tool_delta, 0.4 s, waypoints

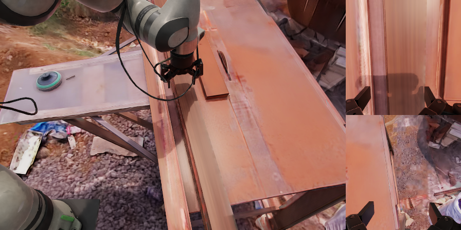R 673 342 475, 0 89 46, 100 2 -4, 88. L 28 666 607, 1 100 1, 99 -1 17, 88. Camera 726, 0 82 58, 100 0 0

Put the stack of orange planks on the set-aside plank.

L498520500501500500499
